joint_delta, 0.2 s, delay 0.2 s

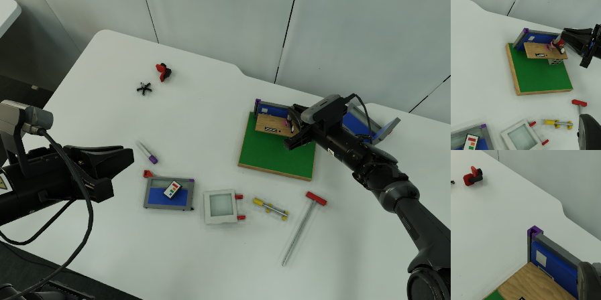R joints 12 133 -90 -72 -36 49, 549 -45 150, 58 72 -37, 78 -62 2, 9. L joints -15 51 -49 -21 38 -8, 265 188 360, 72 -42 -56, -15 -87 46, 14. Camera 164 -1 733, 38 13 -92, 31 -95 0

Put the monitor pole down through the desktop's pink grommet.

R497512480500486507491 L500500500500500500499
